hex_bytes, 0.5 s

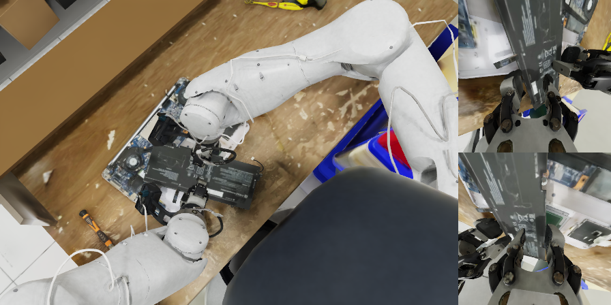R -62 948 188, -10 97 -23, 33 25 91, 39. L -76 943 108, 5 83 56, 36 -54 76, 38. Camera 1002, 0 98 21, 100 0 0

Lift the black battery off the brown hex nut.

6A47837E97F0933C59B2F7B57D17B172E586BA6B34
